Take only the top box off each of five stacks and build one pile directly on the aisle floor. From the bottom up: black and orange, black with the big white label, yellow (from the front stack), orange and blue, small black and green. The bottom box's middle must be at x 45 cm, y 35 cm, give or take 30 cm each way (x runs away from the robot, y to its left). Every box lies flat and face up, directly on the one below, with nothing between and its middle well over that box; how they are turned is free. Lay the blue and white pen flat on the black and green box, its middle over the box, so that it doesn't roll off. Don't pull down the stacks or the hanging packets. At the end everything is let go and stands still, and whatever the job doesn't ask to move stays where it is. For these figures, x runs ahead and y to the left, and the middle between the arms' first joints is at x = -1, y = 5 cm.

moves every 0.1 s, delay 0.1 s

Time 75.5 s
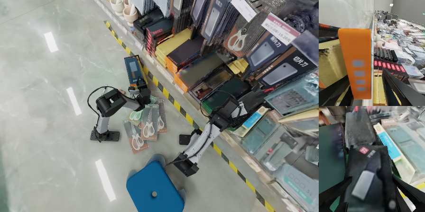C570 R601694305569568524533501406074 L457715380470505595497400504052

L501504500491502505500
L501503500484504508500
L501502499478505510506
L500502499475505511506
R498485499500499500490 L498503499474504511506
R496470497500496500490 L495506497474503511500
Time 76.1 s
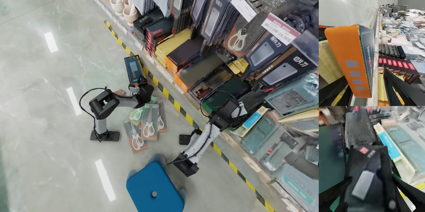C570 R601694305569568524533501406074 L459713381474522594507403524060

R495466497501496499490 L492508495478502510500
R489459503501492499490 L492507491480502511500
R480464507499488500490 L493503488482502511500
R480469507497488501490 L494498489485501509500
R473477514497485501490 L495498483489502510500
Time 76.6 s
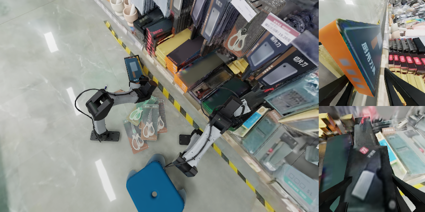C570 R597680306568565533540504409074 L460715380475540588519413545061

R469487517496484501490 L498497477492503511500
R467491518496485501490 L499496475494503512500
R470488515498488500490 L503491472496503513500
R472485514499491498490 L503487472497503513500
R475485514499492498490 L502481475499502512500
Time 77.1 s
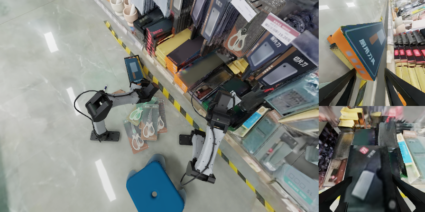C570 R581677316554568549565503424074 L463716372476545586532420551061

R477485514499493497490 L497466479502501511500
R479486513500494497490 L492456481504500512500
R478485514500493497490 L490448482506500512500
R487486509501496497490 L489459487505499511500
R486485511501496497490 L479471489501503514500
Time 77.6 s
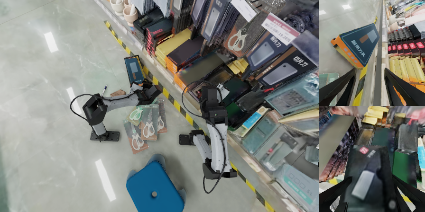C570 R568675324543569558578503438074 L466703367478541589538420546061

R481486514501493496490 L469482490498507517500
R475484518501490496490 L464486490496510518500
R473486520501489496490 L463493493495511516500
R473486521501490497490 L466499499494512513500
R471486522503489497490 L467507500493513513500
